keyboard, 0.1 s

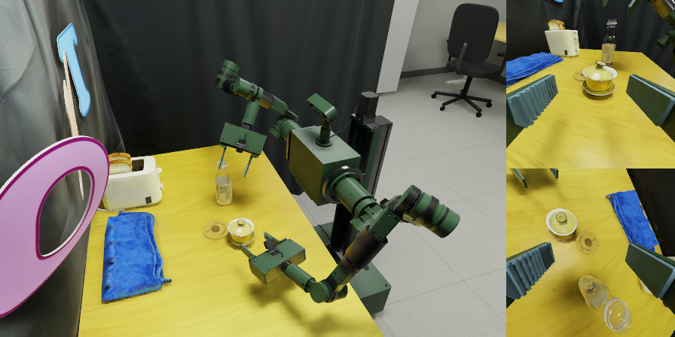R -72 702 1021, -31 80 -52, -95 -30 10, 86. L 8 823 779, -57 20 79, 81 0 59, 86. Base. Head 0 32. Camera 922, 0 56 83, 100 0 0

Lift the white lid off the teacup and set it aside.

R> d11 f9 s14 q1 l2
